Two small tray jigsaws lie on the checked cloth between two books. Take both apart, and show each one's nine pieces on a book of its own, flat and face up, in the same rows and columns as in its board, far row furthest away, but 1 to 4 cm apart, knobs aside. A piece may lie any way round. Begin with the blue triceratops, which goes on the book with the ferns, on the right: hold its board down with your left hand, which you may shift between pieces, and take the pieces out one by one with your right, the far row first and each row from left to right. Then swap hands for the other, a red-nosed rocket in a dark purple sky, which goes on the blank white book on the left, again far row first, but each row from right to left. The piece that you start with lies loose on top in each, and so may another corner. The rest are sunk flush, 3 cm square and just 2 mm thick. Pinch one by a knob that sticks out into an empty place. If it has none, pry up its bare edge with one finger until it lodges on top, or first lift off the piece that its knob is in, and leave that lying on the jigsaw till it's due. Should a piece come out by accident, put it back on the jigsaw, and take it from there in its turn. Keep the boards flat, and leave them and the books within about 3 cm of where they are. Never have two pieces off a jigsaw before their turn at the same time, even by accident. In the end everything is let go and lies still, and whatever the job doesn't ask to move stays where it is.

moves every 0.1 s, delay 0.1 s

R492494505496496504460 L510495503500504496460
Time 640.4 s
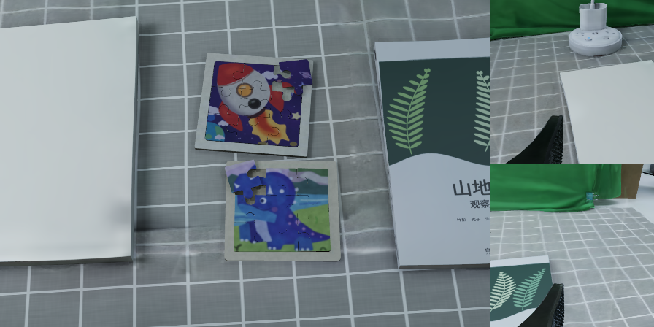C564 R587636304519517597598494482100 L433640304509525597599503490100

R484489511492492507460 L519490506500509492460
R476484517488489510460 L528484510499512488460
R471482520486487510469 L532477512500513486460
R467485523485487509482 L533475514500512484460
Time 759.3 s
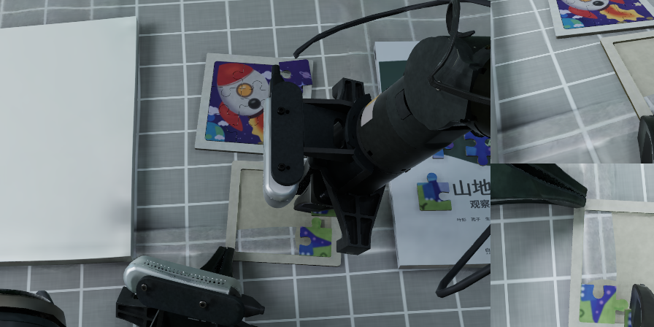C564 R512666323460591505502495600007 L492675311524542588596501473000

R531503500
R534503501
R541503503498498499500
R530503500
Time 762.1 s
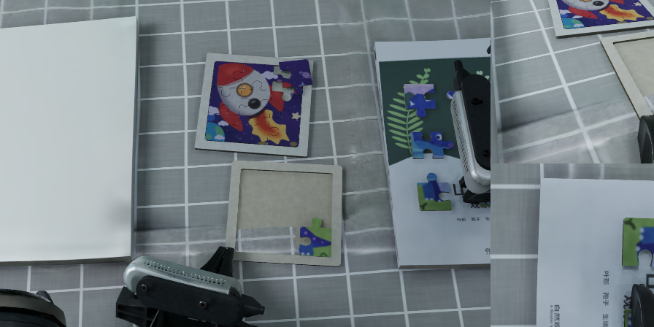C564 R548673326462592498496500600007 L492675311524542588596501473000

hold
hold
hold
R499491503503501500528
R499481507507501501528
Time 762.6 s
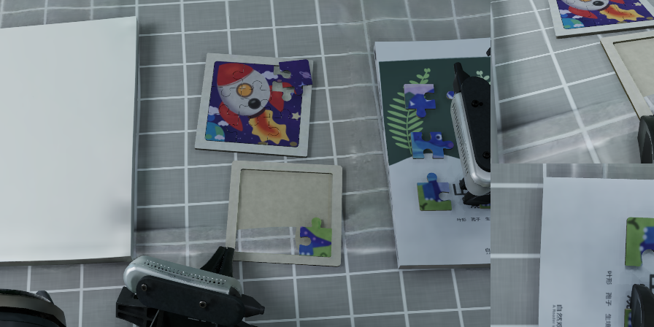C564 R548674326462592498495500600012 L492675311524542588596501473000

R497481507506508501517
R494484505503515500500
R490489503500522500500
R487491504500525500500
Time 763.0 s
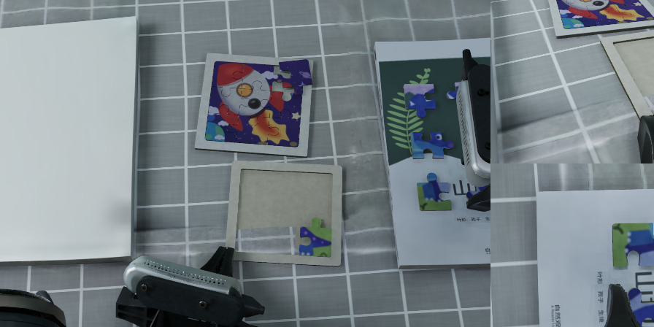C564 R546669326462592504507499600035 L492675311524542588596501473000

R485493505501526500500
R483493505501526500500
R480493505501526500500
R479494504501526500500
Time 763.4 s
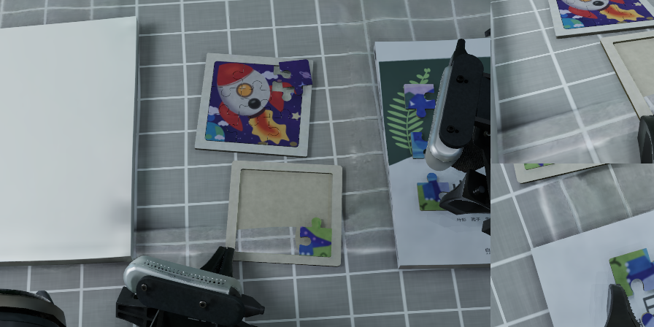C564 R541668326464593511535502594035 L492675311524542588596501473000

R477494503501526500500
R476494503501526501500
R474494503502526501500
R474494503502526501500
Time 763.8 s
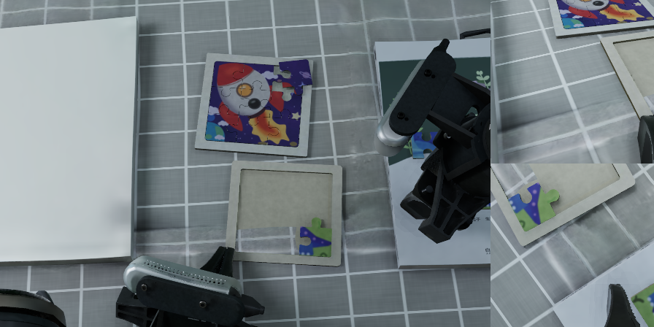C564 R533668324470594518560504580035 L492675311524542588596501473000

R473495503502526501500
R472494504502526501500
R471494506503525502500
R470495506503525502500
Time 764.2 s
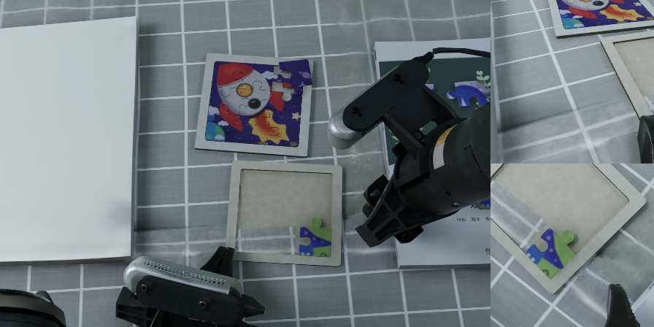C564 R526669322479595523580504559035 L492675311524542588596501473000

R471496506503525503500
R471496505502525503500
R479495505502517503500
R482496504501516502500
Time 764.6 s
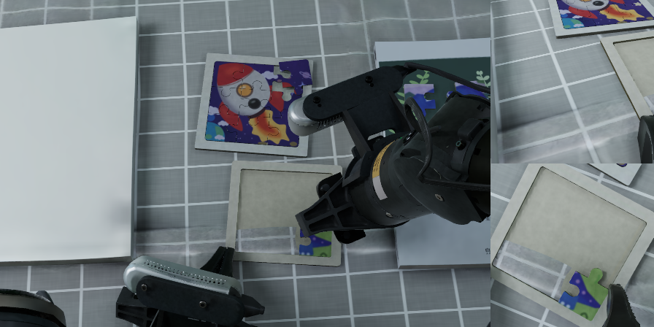C564 R519669322485595528593504536035 L492675311524542588596501473000

R484498503501516502500
R485498503501515502500
R486498502502515502500
R486498502502514502500
